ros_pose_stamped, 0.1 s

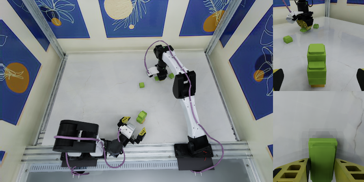R 488 -171 23, 0 0 -100, 96 27 0, 30. L 131 -1 98, 79 -61 -11, -61 -79 -1, 92. Camera -112 -6 851, 51 0 -86, -2 -100 -1
right_pose: {position: {x: 0.4878, y: -0.1715, z: 0.0233}, orientation: {x: 0.604, y: 0.797, z: 0.001, w: 0.001}}
right_gripper: {position: 0.0305}
left_pose: {position: {x: 0.1308, y: -0.0008, z: 0.0983}, orientation: {x: 0.705, y: -0.245, z: 0.631, w: 0.212}}
left_gripper: {position: 0.0923}

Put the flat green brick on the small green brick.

right_pose: {position: {x: 0.4547, y: -0.1619, z: 0.0687}, orientation: {x: 0.649, y: 0.760, z: -0.001, w: -0.004}}
right_gripper: {position: 0.0183}
left_pose: {position: {x: 0.1307, y: -0.0009, z: 0.0985}, orientation: {x: 0.706, y: -0.245, z: 0.630, w: 0.212}}
left_gripper: {position: 0.0930}
